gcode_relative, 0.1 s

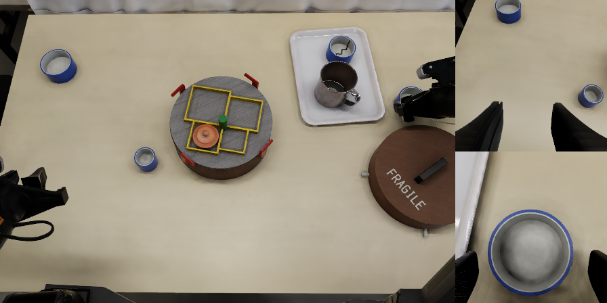R 465 -419 44, 48 14 -87, 28 -96 0, 88. L 198 320 244, 73 10 -68, 14 -99 -1, 40. Camera 8 -16 849, 37 3 -93, 3 -100 -1

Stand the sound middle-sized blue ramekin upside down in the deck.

T1 G91 G1 X1.4 Y0.8 Z-2.3 A0.0 B0.0 C0.0 S88.6
T2 G91 G1 X0.0 Y0.0 Z0.0 A0.0 B0.0 C0.0 S41.0
